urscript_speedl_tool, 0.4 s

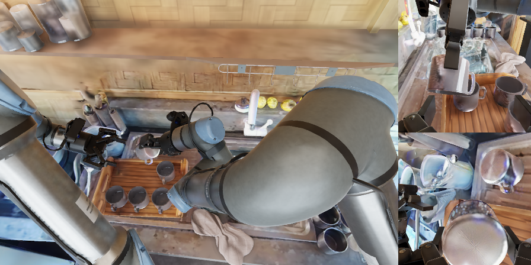R -214 718 439, -73 65 21, 67 74 6, 68. L -303 702 416, 94 31 -16, -16 -1 -99, 88. Camera 870, -4 82 58, 100 5 0

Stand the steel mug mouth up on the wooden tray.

speedl(in_tool([-0.034, -0.038, -0.024, 0.38, -0.05, -0.26]), a=5) # right
rq_move(150) # right
speedl(in_tool([0.035, -0.015, 0.004, 0.00, 0.00, 0.01]), a=5) # left
rq_move(1) # left
